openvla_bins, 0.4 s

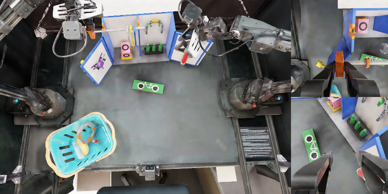R 127 -207 626, -60 -7 80, 45 -85 27, 34. L -206 -251 601, 3 26 97, 100 -7 -1, 14. Camera 814, -1 -25 -97

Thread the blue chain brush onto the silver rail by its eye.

146 114 122 107 169 134 139 125 98 148 129 126 126 0
